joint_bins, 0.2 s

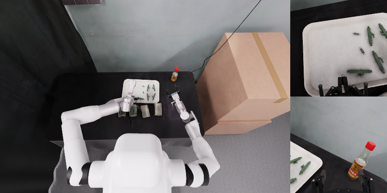R joints 12 35 -26 -80 15 -6 -1, 598 -234 118, 95 30 -10, 32 -88 35, 71. L joints -76 25 105 -85 -117 13 50, 548 61 61, 60 -10 -79, -17 -99 0, 4. Camera -4 -22 1184, 45 -1 -90, 1 -100 1

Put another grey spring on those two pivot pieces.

128 128 128 128 128 128 128 255 132 133 126 112 122 113 150 0
